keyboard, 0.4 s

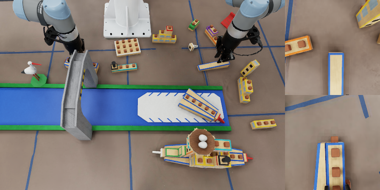R -265 750 527, 1 100 0, 20 0 98, 30. L 406 718 541, 1 100 0, 19 0 -98, 30. Camera 791, 4 91 42, 100 -5 0

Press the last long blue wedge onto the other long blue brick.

R> x30 L> d16 f41 w3 z28
